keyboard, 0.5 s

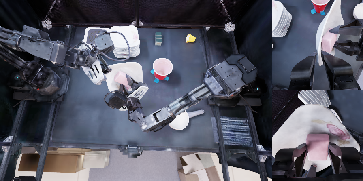R -55 594 269, -39 19 90, -62 67 -41, 35. L -113 530 287, 45 85 26, 49 1 -87, 8. Camera 805, -1 94 35, 100 1 0

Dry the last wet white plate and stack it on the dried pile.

R> d25 r32 x35 L> f1 s1 x8
